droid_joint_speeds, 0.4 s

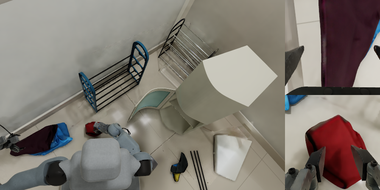R joints -64 72 -9 98 -17 -42 -38, 332 66 122, 23 53 -82, 92 -39 1, 41. L joints 98 -18 -36 -60 -21 -23 61, 235 594 168, 22 -42 -88, -89 -46 0, 101. Camera -11 -6 1804, 35 -20 -91, -7 -98 19

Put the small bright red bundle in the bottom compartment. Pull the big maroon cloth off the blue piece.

[-0.01, 0.00, 0.01, 0.01, -0.01, 0.00, -0.01, 0.60, 0.00, 0.00, 0.00, 0.00, 0.00, 0.00, 0.00, 0.00]
